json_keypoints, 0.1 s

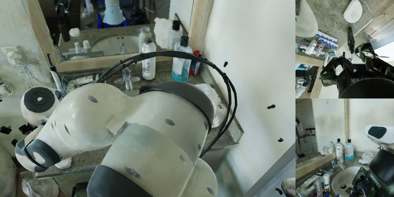R 324 353 188, 43 36 -83, -64 77 0, 60. Camera -218 20 867, 67 -10 -74, -15 -99 0
{"arm": {"points": [272.9, 309.4, 287.7, 350.0, 322.1, 188.3, 299.0, 383.4, 188.6]}}

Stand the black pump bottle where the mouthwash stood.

{"arm": {"points": [260.9, 270.0, 335.3, 339.0, 283.7, 236.8, 287.5, 344.6, 236.7]}}
